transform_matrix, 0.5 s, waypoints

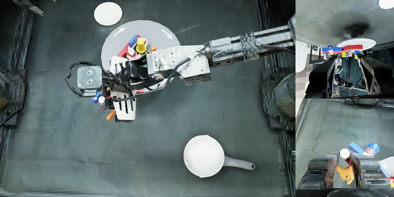R -61 94 157, -7 60 -79, 99 14 1, 17. L 182 254 220, -36 -58 -73, 85 -53 0, 38. Camera -263 -23 776, 33 1 -95, 2 -100 0
right matrix: -0.116 0.991 -0.072 -0.061 0.786 0.136 0.603 0.094 0.607 0.014 -0.794 0.157; gripper: 0.017
left matrix: 0.389 0.846 -0.364 0.182 0.616 -0.533 -0.580 0.254 -0.685 0.001 -0.728 0.220; gripper: 0.038

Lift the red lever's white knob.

right matrix: 0.043 0.998 0.041 0.050 0.791 -0.060 0.608 0.188 0.610 0.007 -0.793 0.157; gripper: 0.000
left matrix: 0.389 0.846 -0.365 0.182 0.616 -0.533 -0.580 0.254 -0.685 0.001 -0.728 0.220
